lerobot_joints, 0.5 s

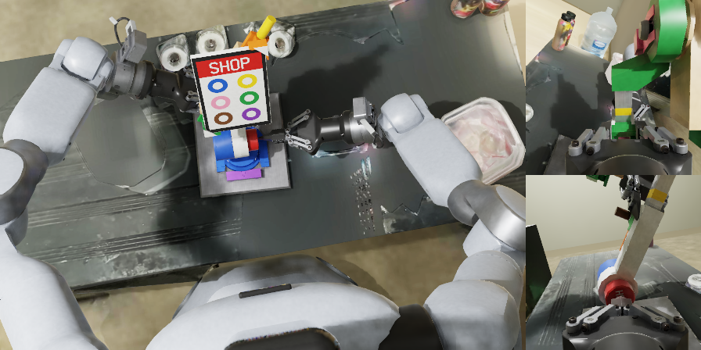R joints -37 62 -22 44 35 28 -67, 415 -51 125, 11 96 -27, 98 -15 -11, 0. L joints -2 -66 76 -42 -72 -1 69, 475 -8 225, -26 -85 -45, -88 2 48, 30. Camera 118 1 1500, 16 -3 -99, -18 -98 0
{"right_j1.pos": -37.3, "right_j2.pos": 61.5, "right_j3.pos": -22.2, "right_j4.pos": 44.2, "right_j5.pos": 34.9, "right_j6.pos": 28.3, "right_j7.pos": -66.5, "right_grip.pos": 0, "left_j1.pos": -1.8, "left_j2.pos": -65.9, "left_j3.pos": 76.3, "left_j4.pos": -41.8, "left_j5.pos": -72.3, "left_j6.pos": -0.8, "left_j7.pos": 69.5, "left_grip.pos": 33}

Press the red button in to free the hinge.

{"right_j1.pos": -36.9, "right_j2.pos": 61.4, "right_j3.pos": -21.9, "right_j4.pos": 42.0, "right_j5.pos": 36.3, "right_j6.pos": 30.1, "right_j7.pos": -69.5, "right_grip.pos": 0, "left_j1.pos": -1.4, "left_j2.pos": -67.5, "left_j3.pos": 76.2, "left_j4.pos": -38.8, "left_j5.pos": -72.8, "left_j6.pos": -0.1, "left_j7.pos": 71.5, "left_grip.pos": 0}
